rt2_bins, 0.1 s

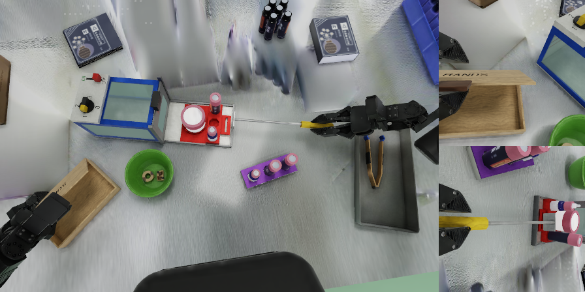R 438 -322 82, 15 74 -65, 99 -14 7, 20. L 235 435 166, 52 20 -83, -60 -61 -52, 38. Camera 176 -2 830, 27 -1 -96, -5 -100 0

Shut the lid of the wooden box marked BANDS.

0 128 128 128 128 128 128 255 122 123 120 134 121 127 166
